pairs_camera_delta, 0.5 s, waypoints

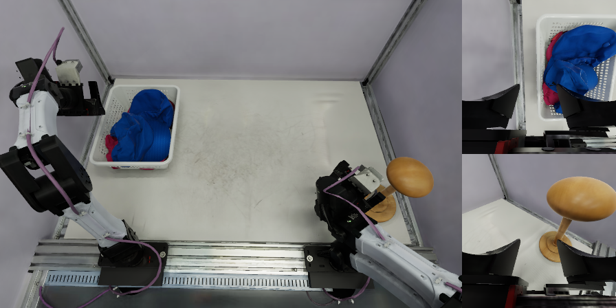R 390 79 769, 79 -50 35, 61 69 -39, 87. L -461 -143 833, 3 -21 98, 100 -1 -3, 87. Camera 846, 0 -50 -87

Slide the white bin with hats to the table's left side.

R: position x=+0 y=+0 z=+0 | L: position x=+2 y=+1 z=-5 rotation rx=+0.4 ry=-0.9 rz=+0.5
